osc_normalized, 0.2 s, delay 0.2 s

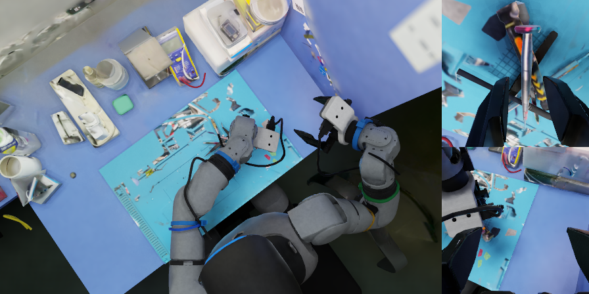R 157 -278 192, 73 32 -60, 36 -93 -5, 82. L 206 -138 52, -7 0 -100, -65 75 5, 32. Camera 168 -44 984, 6 -4 -100, -59 -81 0

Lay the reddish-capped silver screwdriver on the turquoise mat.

[0.000, 0.000, 0.000, 0.000, 0.000, 0.000, -1.00, 0.002, 0.002, -0.003, -0.006, 0.004, 0.003, 1.00]
